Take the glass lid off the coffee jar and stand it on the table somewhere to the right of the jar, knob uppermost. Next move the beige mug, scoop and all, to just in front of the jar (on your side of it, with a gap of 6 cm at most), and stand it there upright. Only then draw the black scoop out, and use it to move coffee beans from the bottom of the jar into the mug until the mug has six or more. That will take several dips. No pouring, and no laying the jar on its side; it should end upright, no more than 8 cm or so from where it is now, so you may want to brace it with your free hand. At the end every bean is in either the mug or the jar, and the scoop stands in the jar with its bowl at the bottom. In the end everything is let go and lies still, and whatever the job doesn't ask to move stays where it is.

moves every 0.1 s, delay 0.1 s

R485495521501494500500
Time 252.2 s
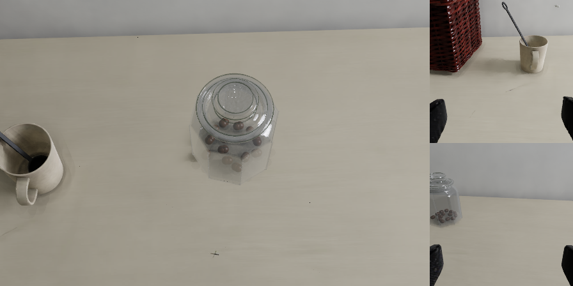C566 R569662260489522597599500512100 L420669260490528596600503509100

R482495524501493500500
R468487542504488501500
R459496550501486500500
R451505557499485500500
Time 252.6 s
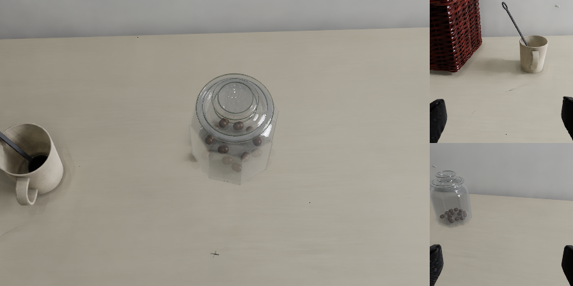C566 R562663269480525595598501521100 L420669260490528596600503509100

R449503561500487499494
R449501563501490499494
R449498564501491499495
R449500564500493499500
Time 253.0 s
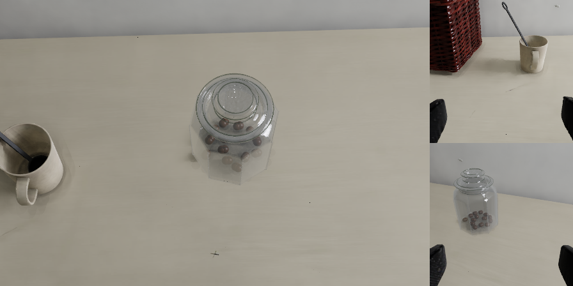C566 R546666289466529589594501535094 L420669260490528596600503509100

R449500563500494499500
R449501563499494499500
R450503562498495499500
R450505561497495498500
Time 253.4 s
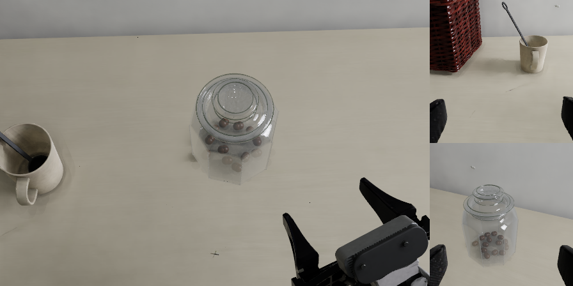C566 R529665311460530587591501542093 L420669260490528596600503509100

R453505556497496498495
R457505552497496498495
R472505532497497498500
R486505515
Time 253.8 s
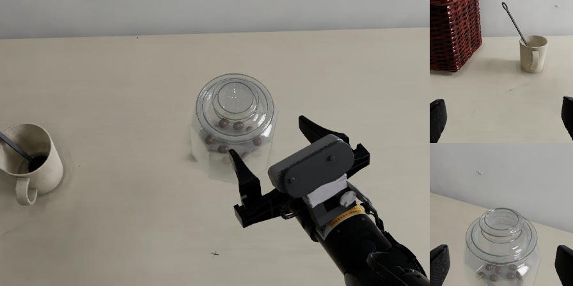C566 R514667330457532584589501546088 L420669260490528596600503509100

R496504503
R498502500
R498501500
hold
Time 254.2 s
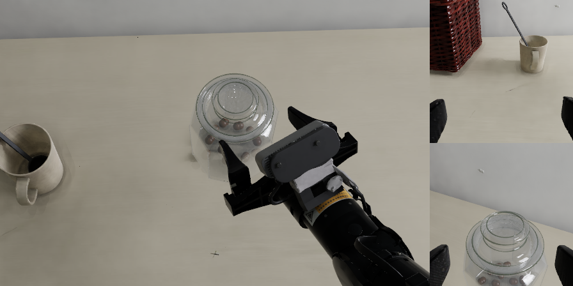C566 R513668332456534583589501546088 L420669260490528596600503509100

hold
hold
hold
hold
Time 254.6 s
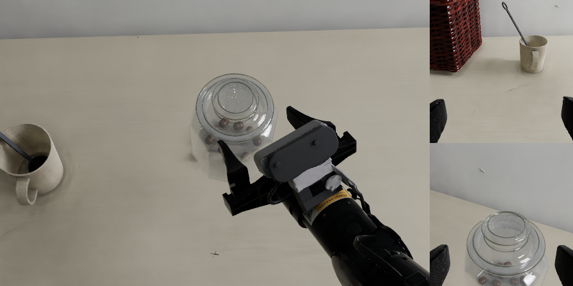C566 R512668332456535583588500547088 L420669260490528596600503509100

hold
R494506514
R488511527
R484516536501501500500
R484518539
R489513530
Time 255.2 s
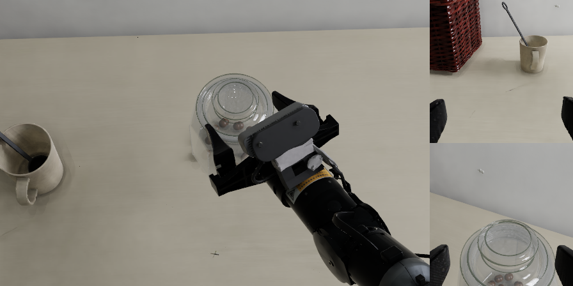C566 R507672341456534583588500547088 L420669260490528596600503509100

R493508520
R498502510500501500460
R500500505500501500460
R502499503500501500469
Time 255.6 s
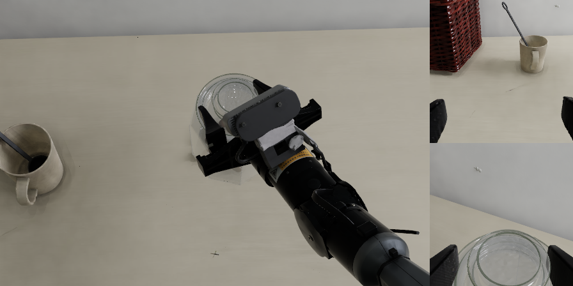C566 R505675347456534583588500547065 L420669260490528596600503509100

R502500502500501500486
R502499501500501500486
R502499501500501500486
R502499501
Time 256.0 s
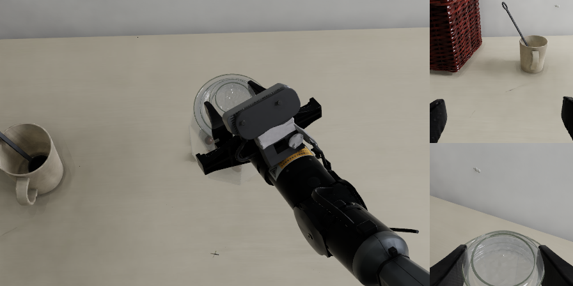C566 R505675347456534583589500547057 L420669260490528596600503509100

R502499501
hold
hold
R500490500
R500480500
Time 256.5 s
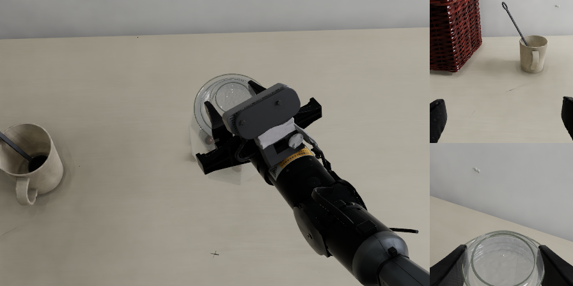C566 R505675347456534583589500546057 L420669260490528596600503509100

R501468500
R502457499
R522458503504504502490
R541461507506508503490
